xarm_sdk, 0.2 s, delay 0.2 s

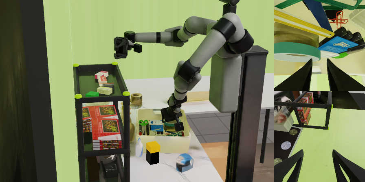R 470 -259 430, 43 90 -11, 0 12 99, 58. L 227 -167 68, 20 -60 -77, 95 32 -1, 28. Camera 753 1793 1003, -17 -92 -35, -98 19 0
right.set_servo_cartesian([470.3, -259.2, 429.9, 96.5, 2.9, 154.6])
right.set_gripper_position(550)
left.set_servo_cartesian([227.3, -166.9, 68.4, -179.4, 39.3, 109.1])
left.set_gripper_position(267)

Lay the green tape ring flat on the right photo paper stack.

right.set_gripper_position(556)
left.set_servo_cartesian([227.8, -171.3, 59.4, -178.9, 39.9, 109.0])
left.set_gripper_position(252)
